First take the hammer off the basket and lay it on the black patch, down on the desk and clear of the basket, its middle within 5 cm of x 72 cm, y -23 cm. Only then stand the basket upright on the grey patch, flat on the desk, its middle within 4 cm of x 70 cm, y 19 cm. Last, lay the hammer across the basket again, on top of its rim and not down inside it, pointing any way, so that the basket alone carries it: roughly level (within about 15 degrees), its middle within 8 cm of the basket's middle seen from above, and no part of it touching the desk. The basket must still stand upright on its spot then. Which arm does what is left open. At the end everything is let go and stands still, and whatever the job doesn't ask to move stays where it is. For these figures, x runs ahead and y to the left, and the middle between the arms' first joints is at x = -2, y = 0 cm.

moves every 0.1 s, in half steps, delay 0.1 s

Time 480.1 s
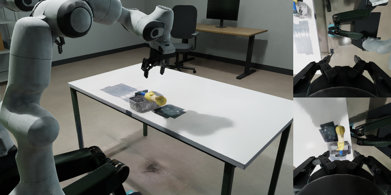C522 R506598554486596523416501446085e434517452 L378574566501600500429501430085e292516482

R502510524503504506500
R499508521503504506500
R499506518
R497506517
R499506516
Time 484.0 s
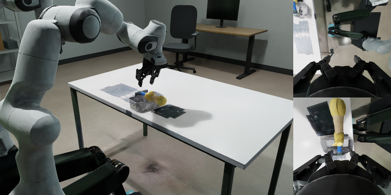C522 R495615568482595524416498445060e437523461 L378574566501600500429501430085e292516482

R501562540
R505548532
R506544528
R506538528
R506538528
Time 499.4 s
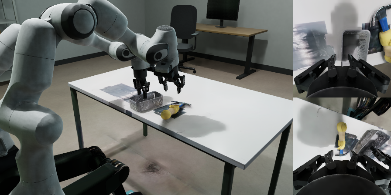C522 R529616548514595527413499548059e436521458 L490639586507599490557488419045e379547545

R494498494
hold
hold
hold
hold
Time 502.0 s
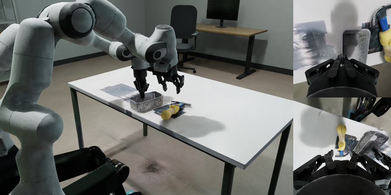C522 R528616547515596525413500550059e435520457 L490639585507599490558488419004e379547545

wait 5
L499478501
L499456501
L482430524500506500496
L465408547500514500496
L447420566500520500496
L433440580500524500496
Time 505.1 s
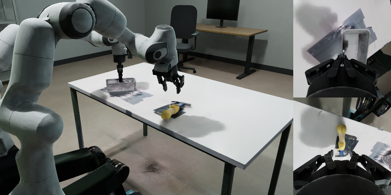C522 R529616547515596525413500550059e435520457 L455633634502599485512485402004e366550563

L493518519507506501496
L495514520507504501496
L495512520508504500496
L496512518508504500496
L496512518508504500496
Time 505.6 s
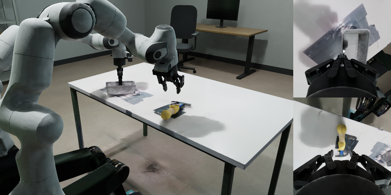C522 R529616547515596525413500550059e435520457 L455637634501599484512484402004e367552564

L495514517508506500496
L493512516507506501496
L493508516507506501496
L492502514507504501496
L493498516508504500496
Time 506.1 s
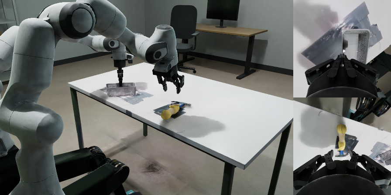C522 R529616547515596525413500550059e435520457 L455639634501599484511484402004e367553565

L493498516508504500496
L493498516508504500496
L492498511507504501496
L492500506
L493500502
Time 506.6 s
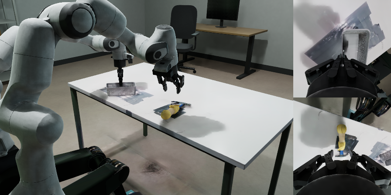C522 R529616547515596525413500550059e435520457 L455639636501599487510487401004e367553565

L494498497
L493498496
L493500496
L494500497
L496500496
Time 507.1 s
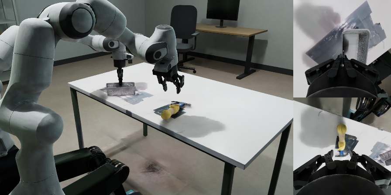C522 R529616547515596525413500550059e435520457 L455639637501599488509488401004e367552564

L497498497
hold
hold
hold
hold
R510518518 L501500499499500499540
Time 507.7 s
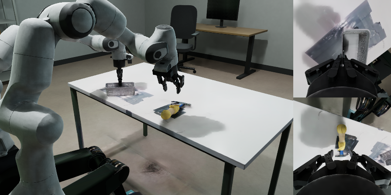C522 R529616547515596525413500550059e435521458 L454639636501599488509488401004e367551564

R520536536 L501500499499500499540
R532554556 L501500499499500499540
R544570570 L503498500499500499529
R546570570 L503496500499500499517
R548574574 L503496500499500499505
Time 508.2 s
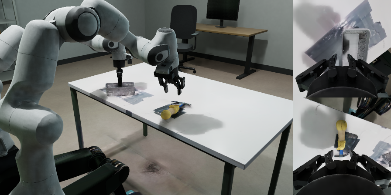C522 R531621552515596524413501549059e438525462 L454639636501599488509488401042e367551564

R547574576 L503496500
R541562567504504501500 L503498500
R535568562504504501500 L504478501
R531574555506504503500 L504460504
R525570546506504503500 L502432507
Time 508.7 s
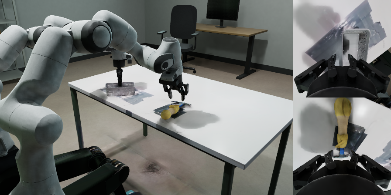C522 R537633562515596523413502549059e445536471 L454638637501599488509488401044e366551564

R520566539507504501500 L499412510
R519550532506502500500 L499418507
R516536529507502498500 L479424510
R513526527507502498500 L461434509
R512522525507502498500 L446444509
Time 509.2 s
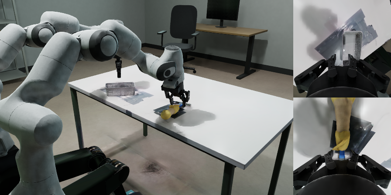C522 R539643565514597522413501549059e449544476 L452624639501599489509489401044e365548563

R509516522507502498500 L429450510
R507512521507504498500 L418458504
R507508518507504498500 L412464499
R507506518507504498500 L407464496
R507506518507502498500 L407464496
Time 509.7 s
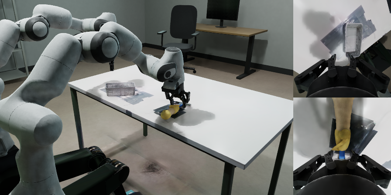C522 R540645566514597522413501549059e450545477 L438613643501599489509489401044e357539562

R506506517507502498500 L419470494
R506508514507502498500 L426472496
R503508511 L435476495
R502504507 L443482495
L453484497
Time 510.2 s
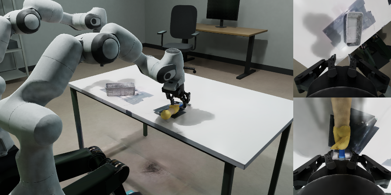C522 R541646568515596525414500551059e450546477 L425607645500599488509488401044e350532559

L462488496
R499496499 L469490498
L476494496
R497498497 L482496496
R497498497 L484496496
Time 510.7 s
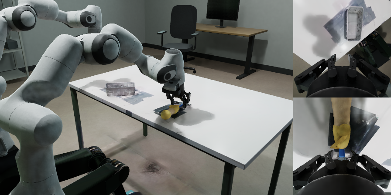C522 R541646569515596526414500551059e450547477 L418605645500599488509488401044e347528557

R497500497 L484496496
R497500497 L483494497
R497498497 L483494497
R497500497 L489496497
R497500497 L494498494
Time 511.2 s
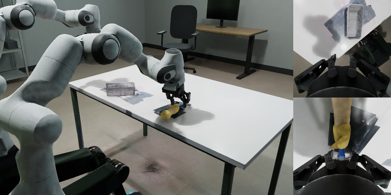C522 R541646569515596526414500550059e450547477 L415604646500599488509488401044e346527556

R497500497 L500500494
R497500497 L500502494
R497500497 L501502496
R497500497 L501502496
R497500497
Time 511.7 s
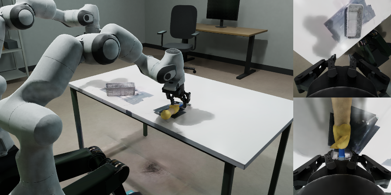C522 R541646569515596526414500550059e450547477 L415603645501599487509487401044e345526556

R497498497
R497498497
hold
R500498497
R500498497
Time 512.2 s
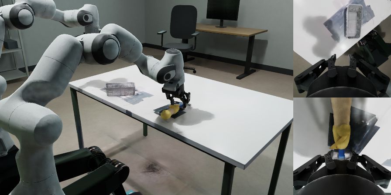C522 R541646569515596525414500550059e450547477 L414603645501599487509487401044e345526555

R500496497
R500496497
R500496497
hold
hold
